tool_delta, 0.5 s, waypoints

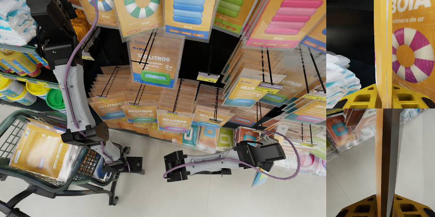R 445 738 91, 71 71 3, 58 -55 -60, 12. L -362 296 536, -45 -13 88, 89 2 46, 9. Camera 1736, -1 91 42, 100 1 0

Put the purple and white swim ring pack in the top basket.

R500500500500500500488 L531471467500503499491
